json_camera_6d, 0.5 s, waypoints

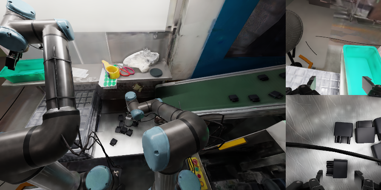R -71 223 989, 4 70 71, -94 -22 27, 63. L -655 -163 590, -67 51 54, -19 -82 54, 88. Camera 949, 3 -68 -74
{"right": {"position": [-0.071, 0.223, 0.989], "rotation": [-0.349, 0.676, -0.649, -0.936, -0.224, 0.270], "gripper": 0.063}, "left": {"position": [-0.655, -0.163, 0.590], "rotation": [-0.713, -0.260, -0.651, -0.189, -0.823, 0.536], "gripper": 0.088}}

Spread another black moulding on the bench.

{"right": {"position": [-0.155, 0.235, 0.987], "rotation": [-0.110, 0.841, -0.530, -0.994, -0.092, 0.062], "gripper": 0.063}, "left": {"position": [-0.655, -0.163, 0.591], "rotation": [-0.712, -0.260, -0.652, -0.189, -0.823, 0.536], "gripper": 0.087}}
